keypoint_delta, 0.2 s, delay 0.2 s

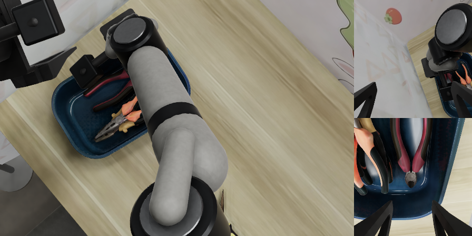R -69 927 316, 7 100 6, -55 -1 84, 47. L -158 646 274, 59 61 54, 33 43 -84, 89. Camera 1017, 0 98 21, 100 0 0

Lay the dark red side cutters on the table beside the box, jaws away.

R504534496493500506505500492
